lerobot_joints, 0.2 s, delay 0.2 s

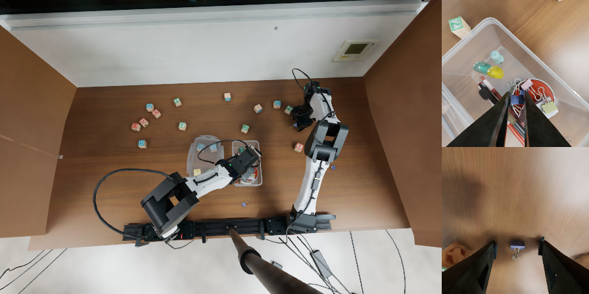R joints -15 147 126 -68 0 67, 475 -369 13, -1 0 -100, -99 -16 1, 59. L joints -54 104 57 -12 -5 -6, 254 -85 64, 36 -37 -86, -72 -69 0, 18. Camera 15 41 918, 36 -2 -93, -5 -100 0
{"right_j1.pos": -14.6, "right_j2.pos": 147.2, "right_j3.pos": 125.7, "right_j4.pos": -68.3, "right_j5.pos": 0.5, "right_j6.pos": 66.8, "right_grip.pos": 62, "left_j1.pos": -54.3, "left_j2.pos": 103.9, "left_j3.pos": 56.7, "left_j4.pos": -12.0, "left_j5.pos": -4.5, "left_j6.pos": -5.6, "left_grip.pos": 18}

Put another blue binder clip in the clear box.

{"right_j1.pos": -14.7, "right_j2.pos": 145.5, "right_j3.pos": 125.9, "right_j4.pos": -68.8, "right_j5.pos": 0.3, "right_j6.pos": 66.8, "right_grip.pos": 10, "left_j1.pos": -54.2, "left_j2.pos": 103.6, "left_j3.pos": 56.4, "left_j4.pos": -11.5, "left_j5.pos": -4.2, "left_j6.pos": -5.7, "left_grip.pos": 34}
